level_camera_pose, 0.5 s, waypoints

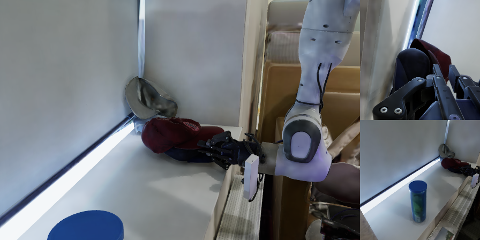R 68 347 838, -93 -2 37, -8 -96 -26, 15. Camera 420, 0 30 95, 100 0 0
R517587459407498537492404474015

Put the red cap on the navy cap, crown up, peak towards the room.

R517588458407507537484404478031
